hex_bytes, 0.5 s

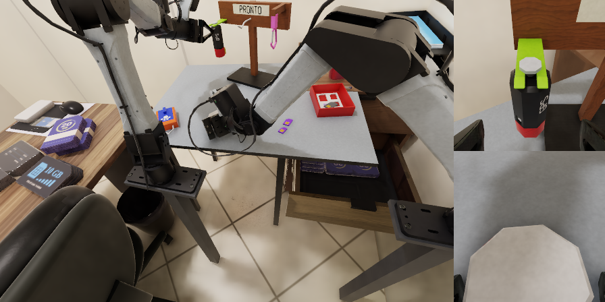R -82 435 549, -42 50 76, 88 1 48, 97. L -118 235 819, 60 35 72, 77 1 -64, 68. Camera 438, -10 73 68, 99 14 0

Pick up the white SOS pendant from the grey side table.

7F880080680080080001A8008008008008008004DC
